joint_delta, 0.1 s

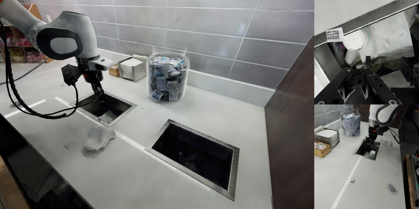R joints -14 9 5 -137 -2 147 12, 493 -78 36, 0 0 -100, 36 93 0, 50. Camera 231 -575 399, 67 44 -60, 57 -82 3

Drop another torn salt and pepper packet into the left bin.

R490490497484502507477499
